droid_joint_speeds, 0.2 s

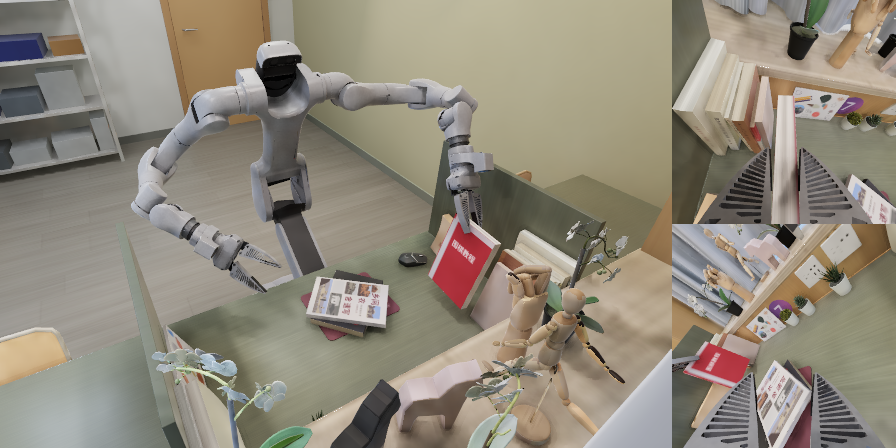R joints -113 -32 40 -128 91 -57 9, 261 -232 192, 68 61 -40, 14 -65 -75, 73. L joints 64 84 -5 -110 -130 53 37, 431 334 277, 62 -20 -76, -1 -97 25, 36. Base. Camera 1090 -470 948, -73 39 -56, 47 88 0

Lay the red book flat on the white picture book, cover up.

[0.00, 0.00, 0.00, 0.00, 0.00, 0.00, 0.00, 0.38, 0.39, -0.35, -0.51, -0.28, -0.26, -0.09, 0.40, 1.00, 0.000, 0.000, 0.00]
